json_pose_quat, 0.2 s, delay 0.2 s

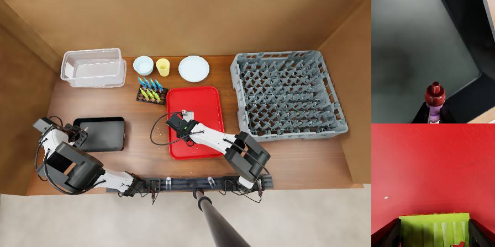R 273 17 33, 34 0 -94, -4 -100 -1, 54. L 256 547 64, 35 12 -93, 51 81 30, 10. Camera 29 30 895, 31 -1 -95, -2 -100 0
{"right": {"position": [0.273, 0.017, 0.033], "rotation": [0.002, -0.985, 0.020, -0.174], "gripper": 0.054}, "left": {"position": [0.256, 0.547, 0.064], "rotation": [0.150, 0.289, 0.939, 0.113], "gripper": 0.010}}

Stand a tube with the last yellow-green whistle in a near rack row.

{"right": {"position": [0.287, 0.032, 0.078], "rotation": [0.078, -0.981, 0.129, -0.123], "gripper": 0.040}, "left": {"position": [0.259, 0.508, 0.082], "rotation": [0.184, 0.460, 0.854, 0.161], "gripper": 0.004}}
